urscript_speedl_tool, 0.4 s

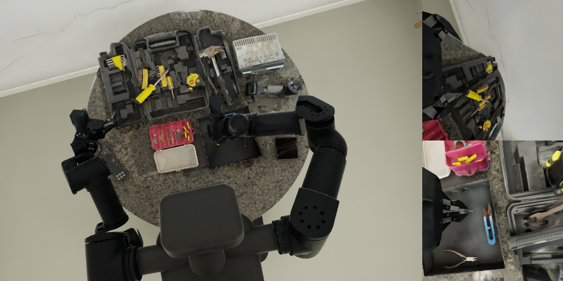R 29 1243 116, 0 100 -1, 100 0 8, 1. L -407 1126 196, 9 59 80, 99 -2 -10, 107. Camera 1270, 0 100 7, 100 0 0

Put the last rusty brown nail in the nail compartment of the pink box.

speedl(in_tool([-0.005, -0.129, -0.150, -0.01, 0.00, 0.01]), a=5) # right
rq_move(255) # right
speedl(in_tool([0.000, 0.000, 0.000, 0.00, 0.00, 0.00]), a=5) # left
rq_move(0) # left
